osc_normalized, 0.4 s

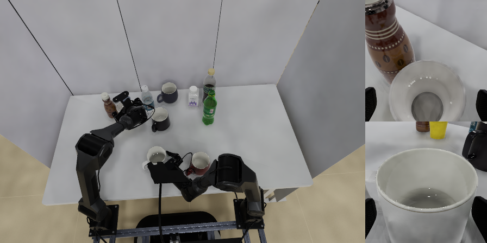R 200 65 52, 73 61 -30, 64 -76 1, 100. L 471 237 86, 60 48 -63, 61 -79 -2, 100. Camera -184 -35 975, 54 -1 -84, -4 -100 -1

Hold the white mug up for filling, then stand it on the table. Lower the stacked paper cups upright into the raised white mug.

[0.057, 0.049, -0.006, 0.000, 0.000, 0.000, -1.00, 0.027, 0.014, -0.026, 0.000, 0.000, 0.000, -1.00]
